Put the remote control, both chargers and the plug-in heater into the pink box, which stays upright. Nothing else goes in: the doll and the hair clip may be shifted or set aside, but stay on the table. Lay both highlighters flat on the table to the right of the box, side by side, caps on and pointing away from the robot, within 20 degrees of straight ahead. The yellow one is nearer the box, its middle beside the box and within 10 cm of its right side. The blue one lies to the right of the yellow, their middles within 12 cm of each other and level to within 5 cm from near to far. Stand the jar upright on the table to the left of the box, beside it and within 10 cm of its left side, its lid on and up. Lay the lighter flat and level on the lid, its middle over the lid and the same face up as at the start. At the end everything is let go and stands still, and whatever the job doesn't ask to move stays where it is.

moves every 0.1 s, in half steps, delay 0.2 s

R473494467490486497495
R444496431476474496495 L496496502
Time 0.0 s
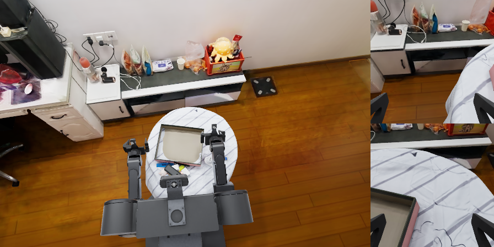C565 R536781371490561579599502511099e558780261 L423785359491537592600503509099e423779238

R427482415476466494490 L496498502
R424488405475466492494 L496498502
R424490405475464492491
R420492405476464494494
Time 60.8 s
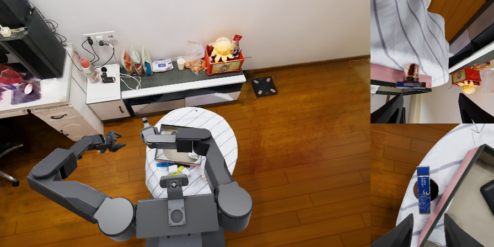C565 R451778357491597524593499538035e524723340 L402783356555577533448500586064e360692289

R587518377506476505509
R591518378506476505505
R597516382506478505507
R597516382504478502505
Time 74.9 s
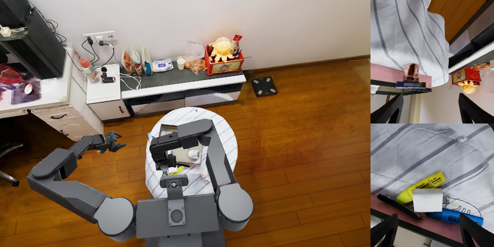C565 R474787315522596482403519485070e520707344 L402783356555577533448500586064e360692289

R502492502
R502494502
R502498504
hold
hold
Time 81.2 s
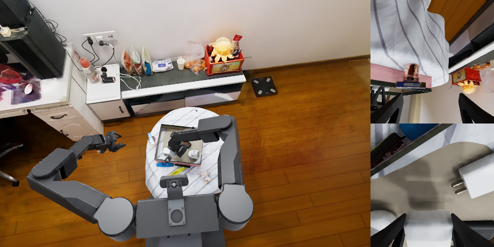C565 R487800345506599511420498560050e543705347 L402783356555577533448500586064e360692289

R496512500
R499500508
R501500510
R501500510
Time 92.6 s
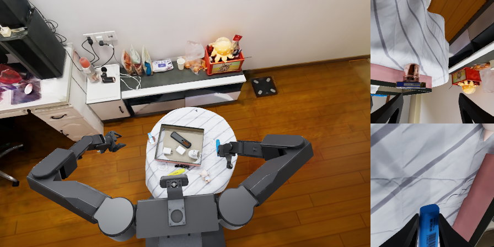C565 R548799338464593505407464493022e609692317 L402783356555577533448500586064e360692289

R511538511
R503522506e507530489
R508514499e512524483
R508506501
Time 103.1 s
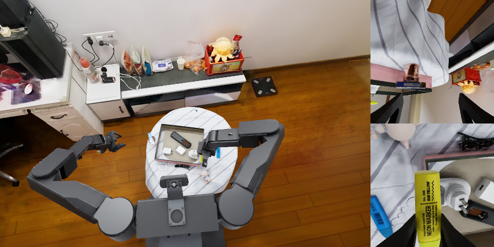C565 R527785340485599502402485510026e589690334 L402783356555577533448500586064e360692289

R552568523501500492490e525562484
R514584499
R515580493
R511566509
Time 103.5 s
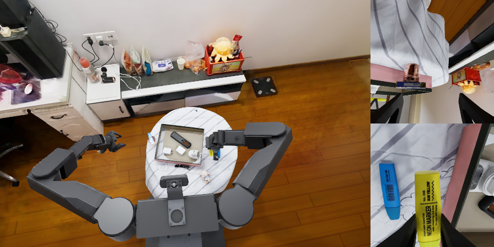C565 R536794345486599499401486499026e593692331 L402783356555577533448500586064e360692289

R507562507e499558494
R512556499e505558488
R508546495498506500490
R511522507
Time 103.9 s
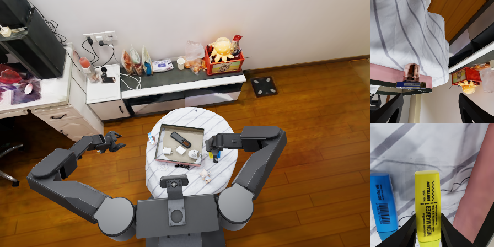C565 R536806344487599499401487499026e592701331 L402783356555577533448500586064e360692289

R509510513
R505504510
R505504508
R505504508
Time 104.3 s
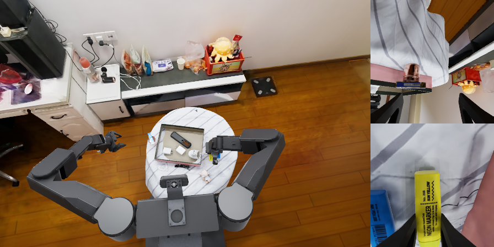C565 R537807345487599499401487500026e592704331 L402783356555577533448500586064e360692289

R505504508
R503502506500500500514
R502504502500500500514
R504502500500500498513
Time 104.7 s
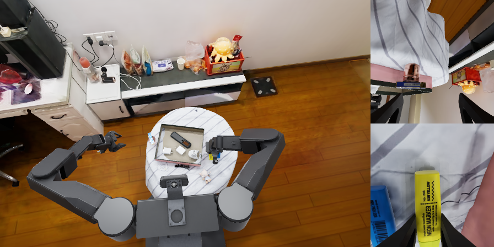C565 R537807346487599500401487500026e592704331 L402783356555577533448500586064e360692289

hold
hold
hold
hold
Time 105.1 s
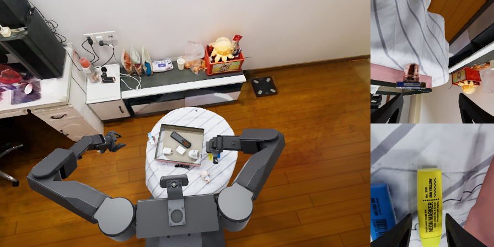C565 R538807346488599500401488500038e592704331 L402783356555577533448500586064e360692289

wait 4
R502482500
R504464500
R504442500
R506426505
R518404502502502504508e549446470
R518388496502502504508e556438461
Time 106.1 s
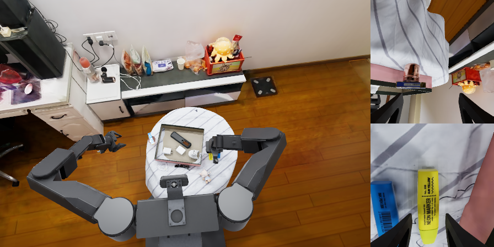C565 R538800346489599500401489499038e595699329 L402783356555577533448500586064e360692289

R539386495504502504539
R551394490504500504535
R555422489504500502540
R548446484502502500523
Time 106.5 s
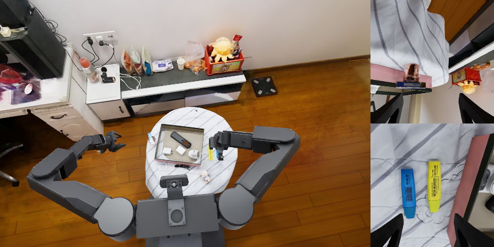C565 R545780345487599500401487499076e604689323 L402783356555577533448500586064e360692289

R523474488500500500512
R508484495
R504494496e509504489
R504494496e509504489
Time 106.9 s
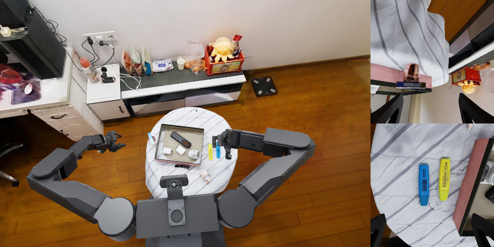C565 R550774343487599500401487500099e610682316 L402783356555577533448500586064e360692289

R502494498
R503500490
R503500494
hold
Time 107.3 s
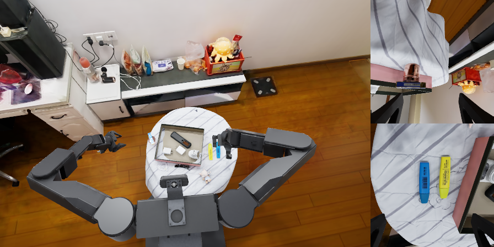C565 R551773344488599501401488499099e610682315 L402783356555577533448500586064e360692289

hold
hold
hold
hold
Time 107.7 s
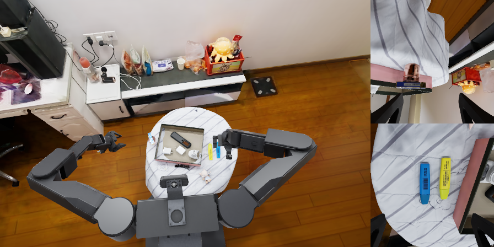C565 R551773343488599501401488500099e611682315 L402783356555577533448500586064e360692289

hold
hold
hold
hold
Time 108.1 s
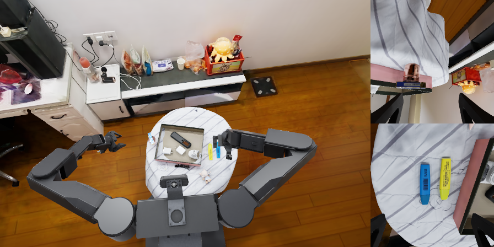C565 R551773343487599500401487500099e611683315 L402783356555577533448500586064e360692289

hold
hold
hold
hold
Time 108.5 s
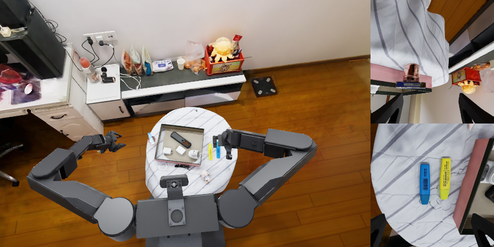C565 R551773343487599501401487500099e611683315 L402783356555577533448500586064e360692289

hold
hold
hold
hold
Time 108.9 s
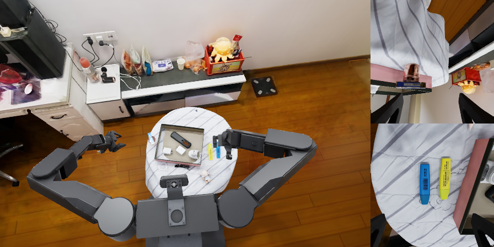C565 R551773343487599501401487500099e611683315 L402783356555577533448500586064e360692289

done
